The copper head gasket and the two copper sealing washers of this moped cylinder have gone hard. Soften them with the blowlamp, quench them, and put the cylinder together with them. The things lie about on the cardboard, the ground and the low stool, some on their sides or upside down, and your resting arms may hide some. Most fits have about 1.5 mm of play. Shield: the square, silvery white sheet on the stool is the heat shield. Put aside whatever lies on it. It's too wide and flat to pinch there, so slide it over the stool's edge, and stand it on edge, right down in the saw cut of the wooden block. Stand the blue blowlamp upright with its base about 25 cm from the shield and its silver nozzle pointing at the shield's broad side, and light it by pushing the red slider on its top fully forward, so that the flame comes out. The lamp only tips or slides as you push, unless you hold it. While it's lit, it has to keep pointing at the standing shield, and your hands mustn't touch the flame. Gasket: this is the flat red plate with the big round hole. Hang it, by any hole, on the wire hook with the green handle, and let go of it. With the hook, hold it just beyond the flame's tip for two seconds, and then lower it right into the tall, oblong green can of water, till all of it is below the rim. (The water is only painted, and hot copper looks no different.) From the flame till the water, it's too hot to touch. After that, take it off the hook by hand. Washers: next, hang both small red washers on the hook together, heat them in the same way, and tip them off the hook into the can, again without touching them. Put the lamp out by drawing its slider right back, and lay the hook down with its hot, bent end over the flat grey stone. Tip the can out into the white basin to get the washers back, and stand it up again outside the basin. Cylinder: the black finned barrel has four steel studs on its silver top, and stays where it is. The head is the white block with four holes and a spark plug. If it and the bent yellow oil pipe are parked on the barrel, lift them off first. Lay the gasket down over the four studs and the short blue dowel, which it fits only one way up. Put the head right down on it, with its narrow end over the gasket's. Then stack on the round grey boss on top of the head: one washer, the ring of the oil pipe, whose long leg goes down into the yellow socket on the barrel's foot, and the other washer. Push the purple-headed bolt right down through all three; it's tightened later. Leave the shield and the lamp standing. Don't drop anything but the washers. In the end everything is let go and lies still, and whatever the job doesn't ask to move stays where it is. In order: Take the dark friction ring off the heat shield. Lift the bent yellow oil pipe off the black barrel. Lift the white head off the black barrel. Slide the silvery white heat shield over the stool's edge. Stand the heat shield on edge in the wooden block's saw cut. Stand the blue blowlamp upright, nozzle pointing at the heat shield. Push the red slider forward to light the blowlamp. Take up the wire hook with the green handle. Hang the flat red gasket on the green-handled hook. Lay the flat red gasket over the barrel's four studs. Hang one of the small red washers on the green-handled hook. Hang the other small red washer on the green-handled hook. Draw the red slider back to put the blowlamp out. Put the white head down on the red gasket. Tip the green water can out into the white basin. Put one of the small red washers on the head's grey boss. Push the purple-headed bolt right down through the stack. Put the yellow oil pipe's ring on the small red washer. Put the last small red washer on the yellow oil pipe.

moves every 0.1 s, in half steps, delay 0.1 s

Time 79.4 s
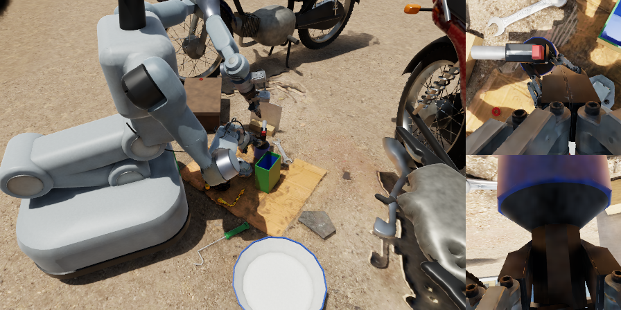C546 R545750525566554553441494581040e490673403 L534699502537591519493523403000e473597569

R497508495
R497508495
R497508495
R497508495
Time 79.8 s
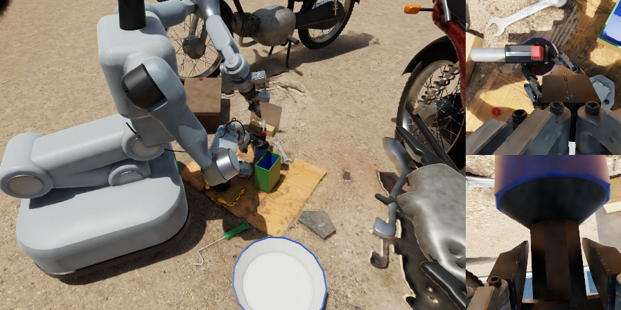C546 R545750525566554552441494581042e490672403 L534699502537591519493523403000e473597569

R497508495
R498506497
R498504497
R498504497
hold
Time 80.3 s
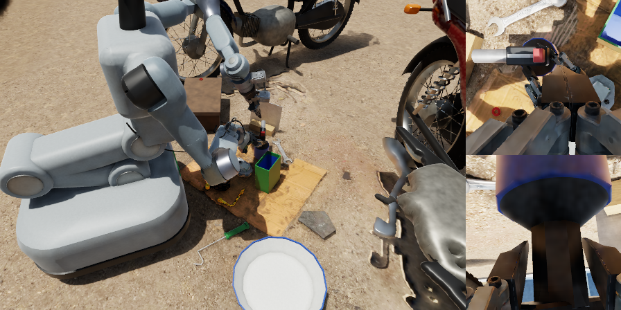C546 R544751525566555552441494581042e490673403 L534699502537591519493523403000e473597569

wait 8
R502500499499500498460 L503524505
R502500499498500497460 L507546510
R502502499496500498467 L504562514
R502502499496500498468 L506562513498498501500
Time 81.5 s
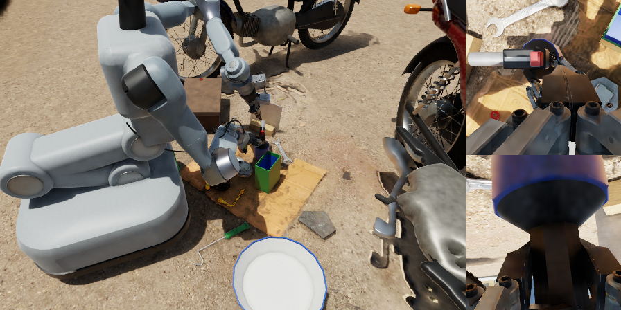C546 R544750525566554552441495581033e490673403 L536706504538591519493523403000e473600568

R501502497497500499468 L508562512
R502504496499500498468 L507562514
R502504496 L507562514500498500500
R502504496 L507560514
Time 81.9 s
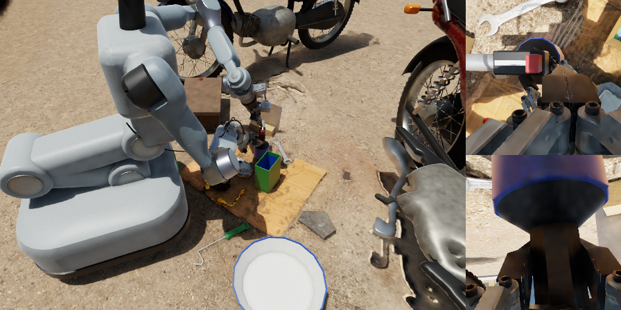C546 R544750525567554551441496581033e490672403 L538719507538591518494522403000e473607567

R501502497 L503538508
Re511494502 L503532505e496530498
Re512494504 L507534503e495532496
L501538504498498501500
